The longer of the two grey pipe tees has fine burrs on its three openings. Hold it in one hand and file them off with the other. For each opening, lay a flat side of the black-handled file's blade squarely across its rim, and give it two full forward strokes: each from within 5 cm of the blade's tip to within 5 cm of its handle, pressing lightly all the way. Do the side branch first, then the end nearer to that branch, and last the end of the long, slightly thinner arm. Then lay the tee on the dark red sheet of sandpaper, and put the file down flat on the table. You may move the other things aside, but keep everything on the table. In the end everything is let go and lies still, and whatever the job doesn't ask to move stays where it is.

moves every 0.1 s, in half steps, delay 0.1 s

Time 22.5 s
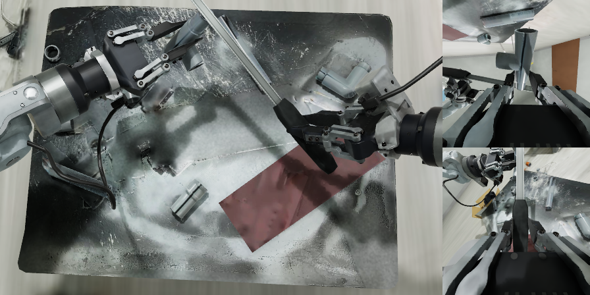C577 R517677300423559523557549566028e625595216 L490670335583520552451483585028e388586247

R451480558
R451480558
R453482558
R455482556e461490557
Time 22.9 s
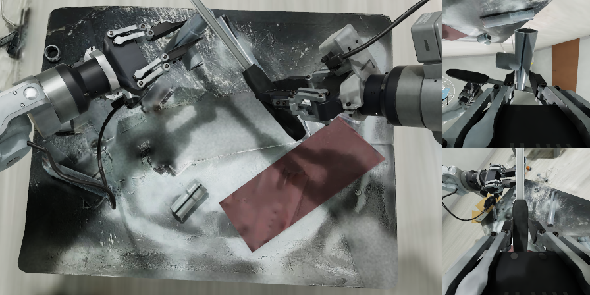C577 R508673310423559523557549566028e619597225 L490670335583520552451483585028e388586247

R459482555e461486555
R472488542
R481492530
R501490514
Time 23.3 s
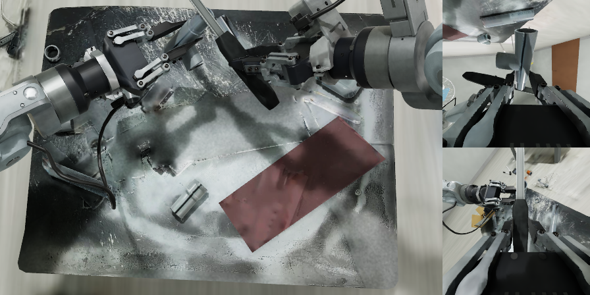C577 R500670319423559523557549566028e612595234 L490670335583520552451483585028e388586247

R514482503
R534488483e520468484
R541494468498498500490e529466472
R562516437496496496490
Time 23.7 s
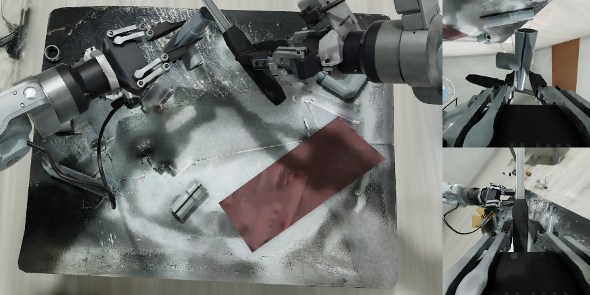C577 R503667319423559523557549566028e614592233 L490670335583520552451483585028e388586247

R574524418496496496490
R578530409496498496490
R572530408496498496490
R555526423496496498490
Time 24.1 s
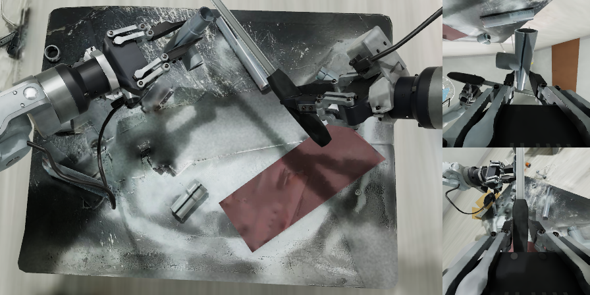C577 R519672303425562521558548566028e623589220 L490670335583520552451483585028e388586247

R541518443
R521508472
R507504489
R496500496
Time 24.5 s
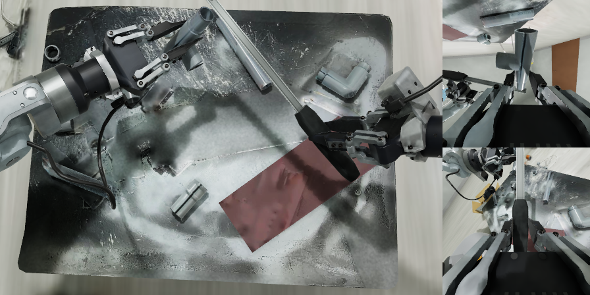C577 R526675294425563519557549566028e628588212 L490670335583520552451483585028e388586247

hold
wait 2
R496508496496498496490
R493516493493494493490
R488514497496496496490
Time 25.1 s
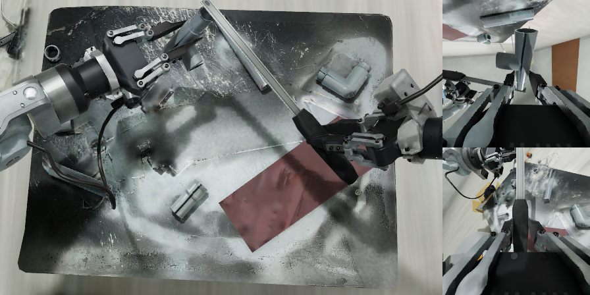C577 R525676293425564517557549566028e627588212 L490670335583520552451483585028e388586247

R490512505
R483506513
R476500520
R467492537e476490546
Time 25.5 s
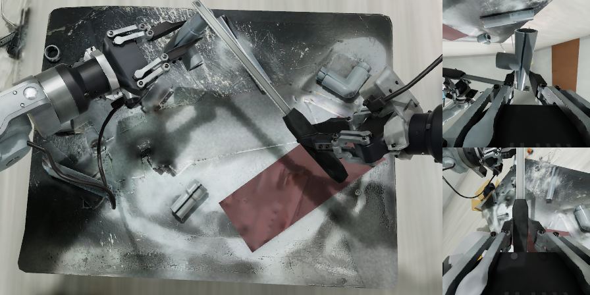C577 R522678294426565516557549566028e625589217 L490670335583520552451483585028e388586247

R458486548e469486557
R453482558
R453484558
R452482560
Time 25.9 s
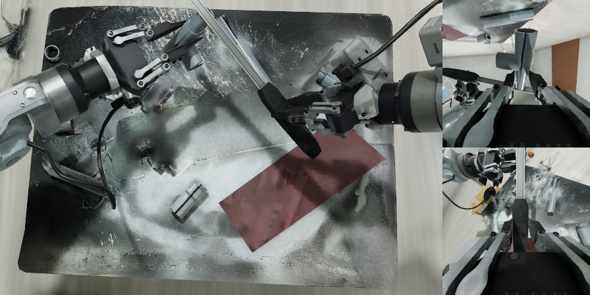C577 R512675305426565515557549566028e618588228 L490670335583520552451483585028e388586247

R452480560
R457480558
R459482555e453480552
R470486544e460474543
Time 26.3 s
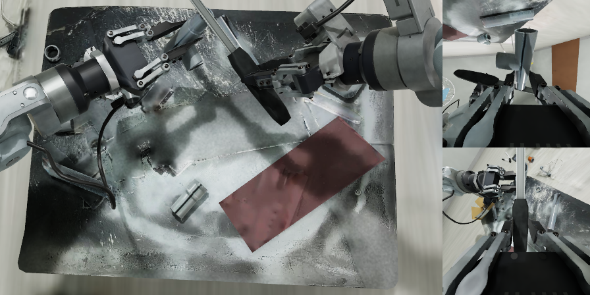C577 R503672315426565515557549566028e611587237 L490670335583520552450483585028e388586247

R481490532
R503488516
R516482505
R535476493e515464485
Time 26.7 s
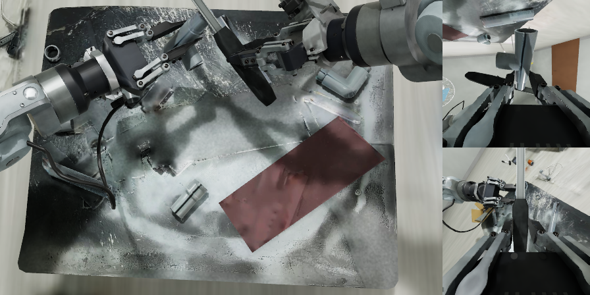C577 R500669320426565515557549566028e607584242 L489670335583520552450483585028e388586247

R544474484e524458478
R531484489
R508494497
hold
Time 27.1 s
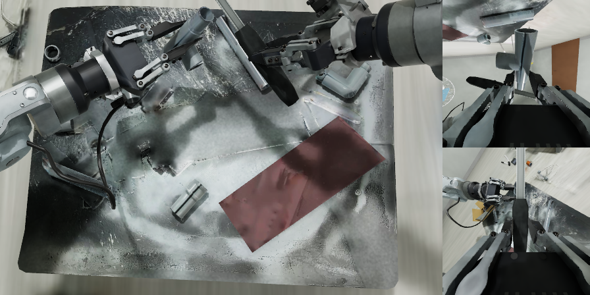C577 R506665318426566516557549566028e610579239 L489670335583520552450483585028e388586247

hold
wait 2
L514506481498500504490
L528514460493500507490
L549524428482498519490e481484486
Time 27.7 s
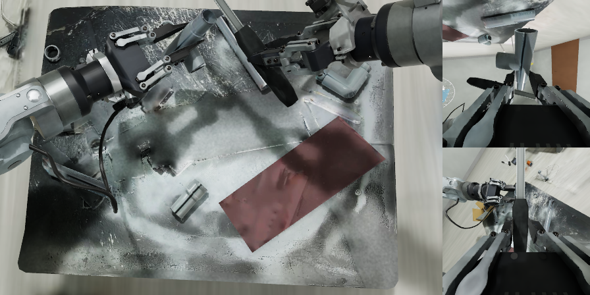C577 R506665318426566516557549566028e610578239 L491671333582522552450483585028e388585247

Re491476507 L560530407473494530490e485470489
Re489472509 L576516394467494533490
L582518389462496539490
R479504492500500496490 L580520387460496543490
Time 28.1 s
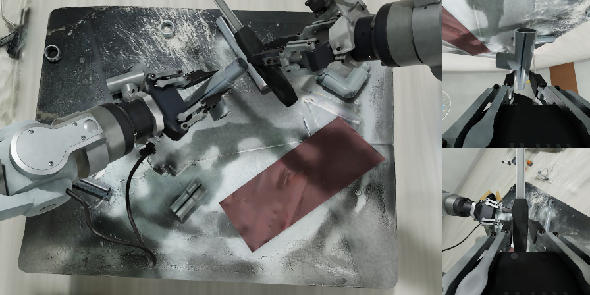C577 R506665318426566516557548566028e608576240 L502680316570552549448489585028e389578248

R453506484501498490490 L576522388460496543490
R444546477506492472490 L573528396462496541490
R453584482512488457490 L569538402464496541490
R475614484511486447490e406472564 L550562434471496536490
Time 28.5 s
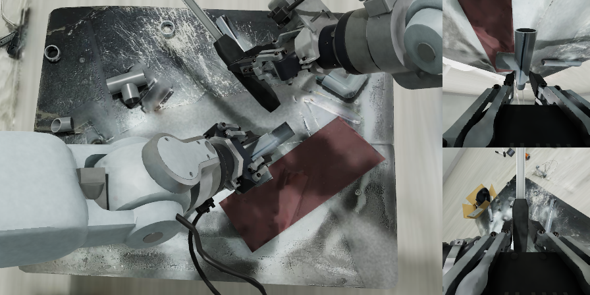C577 R499672317437575517562537569028e602575245 L516688294546584531446499584028e408571258

R495626491513486441490e389476568 L533582465477496528490e595554533
R508620499513488447490 L507582491488496517490e551564517
R508612499510490455490 L504566504498496504490
R512594501504496474490 L495550508
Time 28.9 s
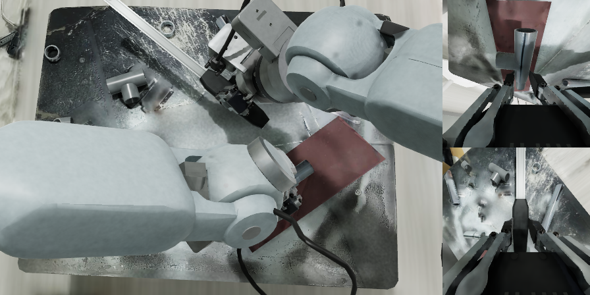C577 R497696315467592520563505577028e584574256 L522704285531593519445501583028e425578265

R508574499501498492490e452514518 L496540502
R517552508e467502511 L498520502
R515538507 L496508502e494518497
R511518507 L498504502e492514497
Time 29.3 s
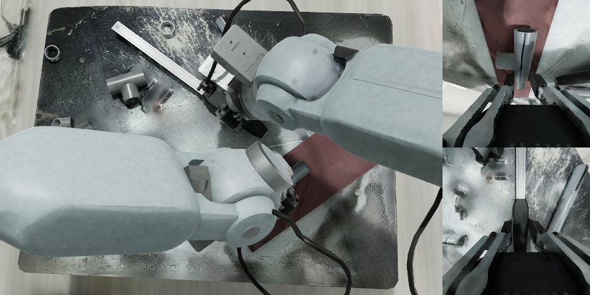C577 R497710314473594521562500579028e575578260 L522710286531593520444501583028e427583265

R513506507 L498504500
R511498507
R509498507
R509498507
R509498507
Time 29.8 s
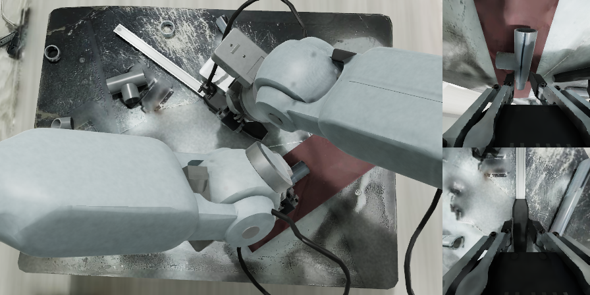C577 R498711314474594520562500578028e574579261 L522710286531593520444501583028e426584265

R508500505
R504500502
hold
hold
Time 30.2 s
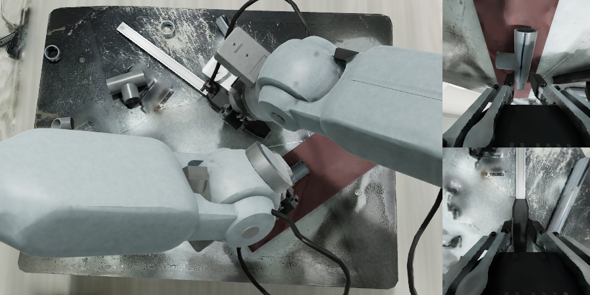C577 R499711315474594521562500578028e574579261 L522710286530593520444501583028e426585265

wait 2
R500500502500500500517 L500500500500502500517
R500500500500500500517 L500500500500502500517
R500500500500500500515 L500498500500500500515
R500500500500500500506 L500500500500500500506
